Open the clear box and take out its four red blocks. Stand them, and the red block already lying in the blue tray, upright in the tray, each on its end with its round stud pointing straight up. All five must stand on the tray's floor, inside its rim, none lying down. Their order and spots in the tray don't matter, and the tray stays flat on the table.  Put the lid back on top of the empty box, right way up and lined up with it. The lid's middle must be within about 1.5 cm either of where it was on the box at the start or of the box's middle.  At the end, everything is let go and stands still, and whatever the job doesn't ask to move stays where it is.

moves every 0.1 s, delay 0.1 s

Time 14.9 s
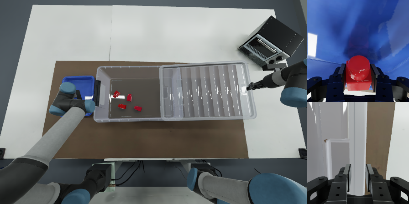C580 R654662298507600500600493502019 L329714282440577476536500407031

L500482501
L500488501
L500493502
L500497501
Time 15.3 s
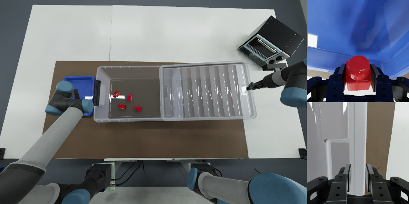C580 R654662298507600500600493502019 L329709281440577476536499407030

L500498501
L500498501
L500498501
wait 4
L502501502501499499490
L508505505504497494490
L516511510508495488490
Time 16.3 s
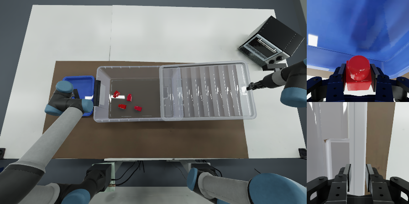C580 R654662298507600500600493502019 L330709282441578477537500407030

L525515515512493482490
L532514522515493477490
L538510529518493474490
L540504534519495473490
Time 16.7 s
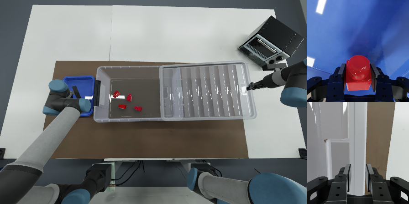C580 R654662298507600500600493502019 L339714288463592486545505411030

L541497536519496474490
L538491534518498475490
L534486530516499478490
L525486523513500483490
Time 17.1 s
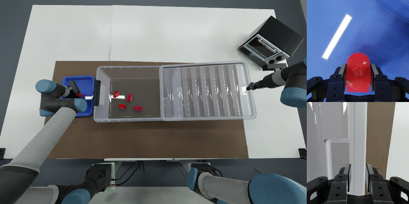C580 R654662298507600500600493502019 L354712301495600508551509415030

L516490514508500490490
L506496506504500495490
hold
hold
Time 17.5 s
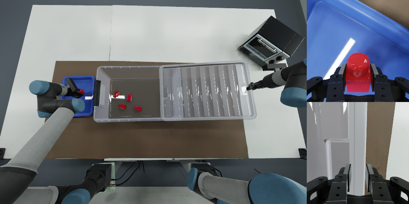C580 R654662298507600500600493502019 L360709306508598517553511416029

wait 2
L501502500500500499490
L504504502501499494490
L508507504503499488490
L511509506506499482490
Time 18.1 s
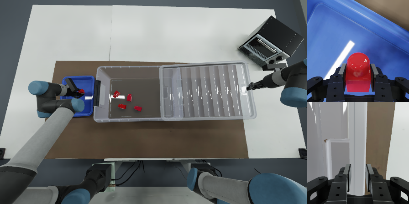C580 R654662298507600500600493502019 L361709306512598518553509416029

L513508508508499478490
L513506507509499476490
L511502506510500475490
L509498503511500476490
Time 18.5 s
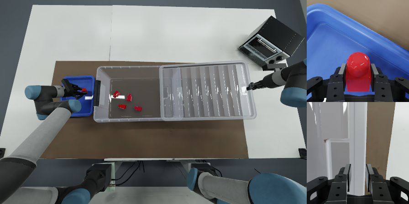C580 R654662298507600500600493502019 L365710309538588529556503417029

L506494501511501477490
L504493498509501480490
L502494497507501485490
L501497497504501491490
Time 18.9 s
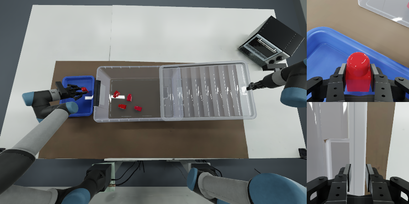C580 R654662298507600500600493502019 L367706310560570539555499417030

L500501498501500496490
L500504499
L500505500
L500505499
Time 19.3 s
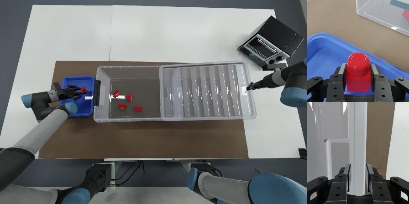C580 R654662298507600500600493502019 L367705309564565540555498417030

L500504499
L500503500
hold
hold
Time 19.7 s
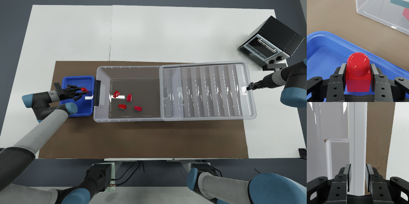C580 R654662298507600500600493502019 L367706309564566540555497417030

hold
hold
L500503500504500497490
L500506500507500494490
L500509499509500491490
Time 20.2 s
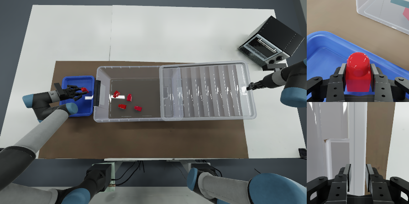C580 R654662298507600500600493502019 L367707309565563542555498416030

L499509499508500491490
L499509499505500494490
L500509499
L500507500
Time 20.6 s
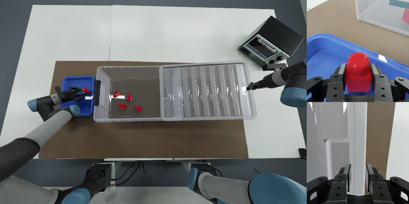C580 R654662298507600500600493502019 L367710309571553547555500416030

L500506500
L500503500500500500526
L500501500500500500526
L500500500500500500526
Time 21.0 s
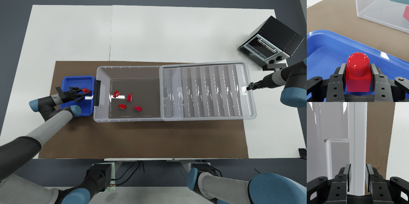C580 R654662298507600500600493502019 L367712309571553547555500416033

L500500500500500500519
L500500500500500500507
hold
hold
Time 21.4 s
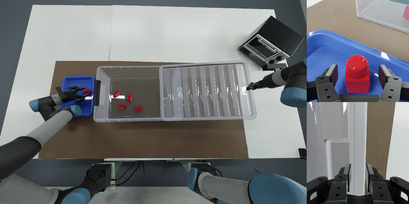C580 R654662298507600500600493502019 L367712309571553547555500416055

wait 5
L500494500
L500488500
L500482500
L500481500
L500481500
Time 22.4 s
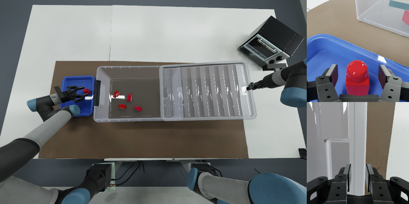C580 R654662298507600500600493502019 L367708309571553546555500416055

L500481499
L500482499
L500488499
L500493500
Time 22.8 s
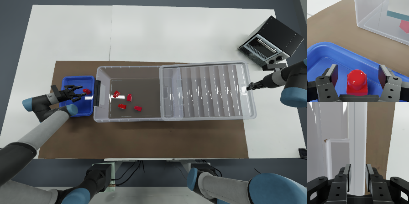C580 R654662298507600500600493502019 L367703309571553546555500416055

L500497500
L500497500
L500497500
L500497500
L500497500
hold
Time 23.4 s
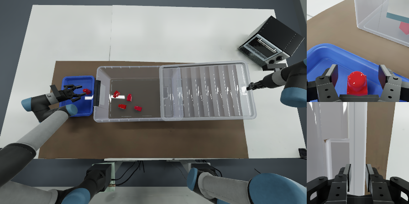C580 R654662298507600500600493502019 L367702309571553547555500416055

hold
hold
hold
L509487504500501501500
L534455514499504504500
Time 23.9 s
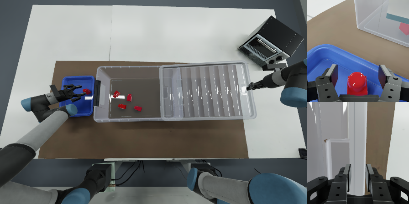C580 R654662298507600500600493502019 L367701309571553547555500416055

L566412521499507507500
L592377517500508509500
L565413508501505506500
L565413496501505506500
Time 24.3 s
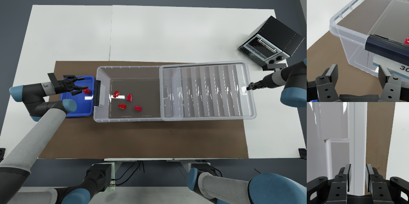C580 R654662298507600500600493502019 L390671314569559541548504413055

L560419488501505505500
L562415484502505505500
L529461491501502502500
L508489498
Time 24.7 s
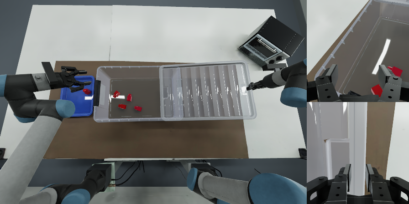C580 R654662298507600500600493502019 L410644310568563538543508410055

L501499502
hold
hold
hold
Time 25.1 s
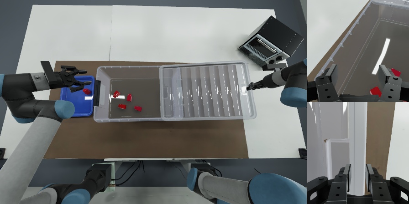C580 R654662298507600500600493502019 L411642310568563538543508410055

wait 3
L510517497499503504500
L532558487496511514500
L557608467492523527500
L569640443490534536500
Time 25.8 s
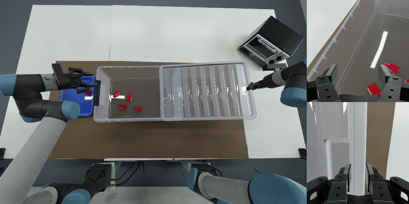C580 R654662298507600500600493502019 L418654307564571531535510407055

L545596455493525525500
L533587446493528525500
L522578444493529525500
L521577441493530525500
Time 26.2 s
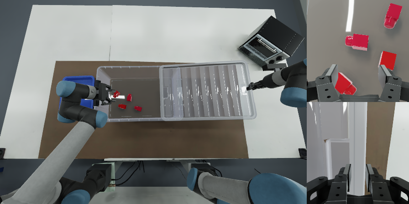C580 R654662298507600500600493502019 L435691289540591504496506400055

L507535472497515511500
L501510491499504502500
L499502498
L499502499
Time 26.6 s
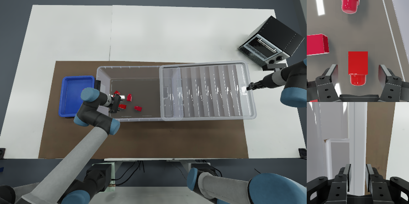C580 R654662298507600500600493502019 L438705278526596494476500403055

L499502499
hold
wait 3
L500506500
L500512501
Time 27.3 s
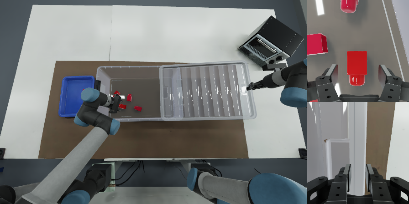C580 R654662298507600500600493502019 L438706278525596494476500403055

L500516501500499501500
L500515501
L500514500
L500512500
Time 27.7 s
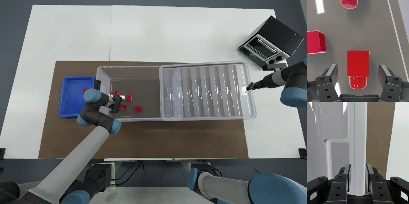C580 R654662298507600500600493502019 L438710278525597494477500403055

L500510499
L500507499
L500506499
L500504500
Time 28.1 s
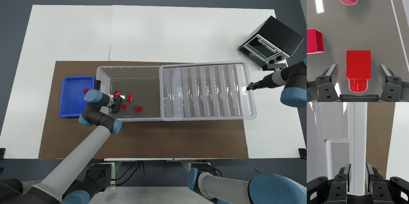C580 R654662298507600500600493502019 L438714278525597494477500403055

L500503500
L500501500500500500460
L500500500500500500460
L500500500500500500460
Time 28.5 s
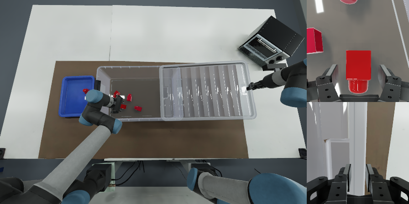C580 R654662298507600500600493502019 L438714278525597494477500403047

L500500500500500500460
L500500500500500500470
L500500500500500500470
L500500500500500500470
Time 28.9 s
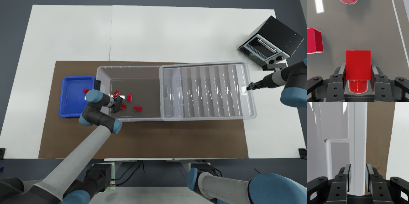C580 R654662298507600500600493502019 L438714278525597494477500403030

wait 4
L500494500
L500488500
L501483500
L501482501
L501481501
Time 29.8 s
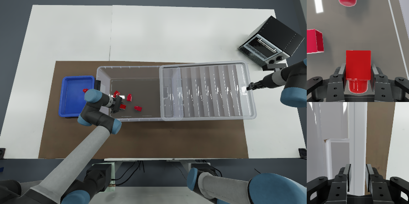C580 R654662298507600500600493502019 L438711278525597493477499403030

L501486501
L501491502
L501495502
L501495502
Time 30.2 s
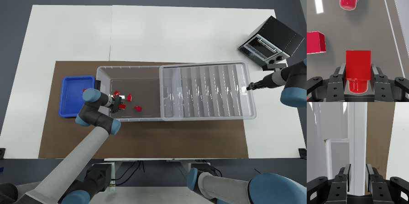C580 R654662298507600500600493502019 L438708278525597493477499403030

L501496501
L501496501
L501497501
L501498501
hold
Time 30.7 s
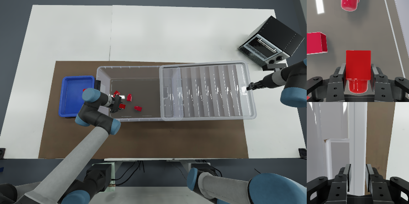C580 R654662298507600500600493502019 L438707278525597494477500403030

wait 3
L498495503499498500490
L494481510498491500490
L486461520496483500490
L478440528494474499490
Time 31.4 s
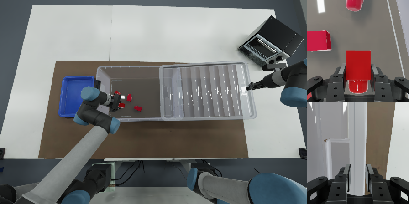C580 R654662298507600500600493502019 L437703280525597494483498401029

L469423531493468499490
L462410528492464499490
L457402521491462499490
L454400512491463498490
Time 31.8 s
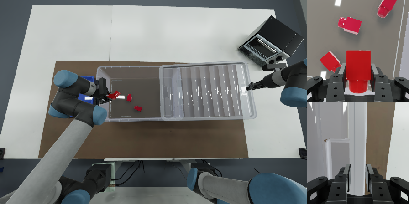C580 R654662298507600500600493502019 L426675291528596496523489403029

L455405503492465498490
L459417496493469499490
L467435492494476499490
L479459493496485499490
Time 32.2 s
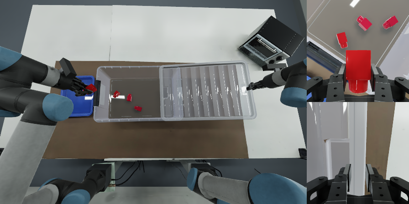C580 R654662298507600500600493502019 L411642292530595498560479423029

L490482497498493499490
L497496500
hold
hold
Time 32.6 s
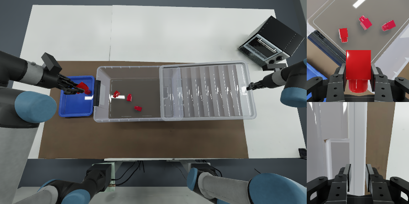C580 R654662298507600500600493502019 L408634291531595499567477429029

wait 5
L496508501497498500490
L485526503488491502490
L470552504476481503490
L454576502463472506490
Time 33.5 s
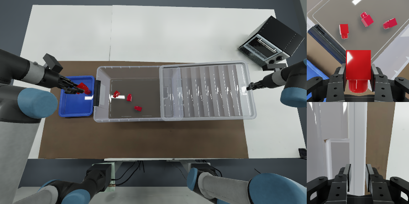C580 R654662298507600500600493502019 L404640291530595492572472436029

L443592495454465507490
L436598486448462510490
L434598476446461512490
L436591469445464513490
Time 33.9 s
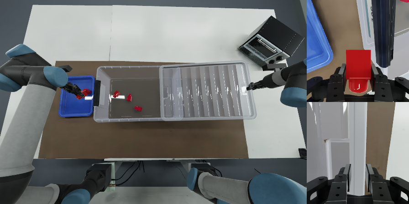C580 R654662298507600500600493502019 L384672289533582453592460494029

L443580465447467512490
L453565466453473511490
L465548471463481509490
L478530481477489506490
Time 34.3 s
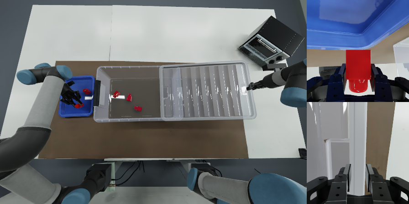C580 R654662298507600500600493502019 L363699277547548426587490548029

L491514491489495502490
L498504497497499500490
hold
hold
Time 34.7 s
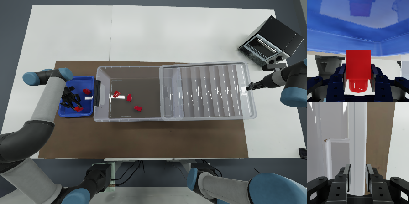C580 R654662298507600500600493502019 L360704273551539423584500555029

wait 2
L500507501
L500512501
L500511501
L500508500
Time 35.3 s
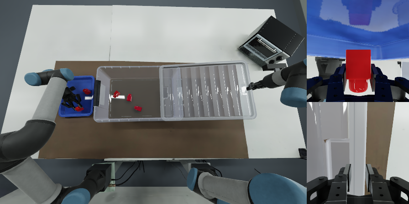C580 R654662298507600500600493502019 L359707274550539423584500555029

L500508500
L500508500
L500507499
L500504499500500501526
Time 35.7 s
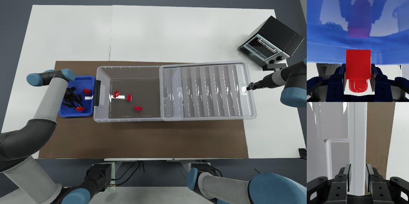C580 R654662298507600500600493502019 L359709274550539423584500555029

L500503499500500501526
L500501499499500500526
L500500499500500500519
L501500499500500500507
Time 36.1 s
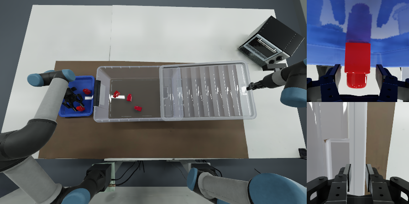C580 R654662298507600500600493502019 L359710274550539423584501555052

hold
hold
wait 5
L500493501
L500488501
